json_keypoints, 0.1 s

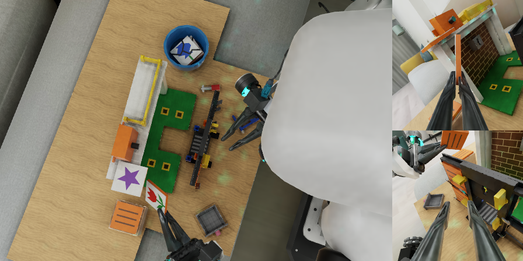R 186 -19 138, 51 82 -26, 79 -56 -24, 21. L 253 151 141, 72 -67 19, -50 -68 -53, 5. Camera 202 130 955, 6 -17 -98, -94 -34 0
{"right": {"points": [124.9, -117.3, 169.3, 169.7, -7.2, 142.8, 202.0, -30.3, 132.9]}, "left": {"points": [167.2, 232.0, 118.6, 246.8, 142.7, 134.1, 259.6, 160.0, 147.6]}}

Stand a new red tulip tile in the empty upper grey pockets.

{"right": {"points": [127.3, -122.2, 173.7, 169.9, -10.5, 150.5, 202.3, -33.6, 136.9]}, "left": {"points": [162.1, 221.2, 120.8, 243.3, 135.0, 142.7, 254.3, 149.7, 150.5]}}
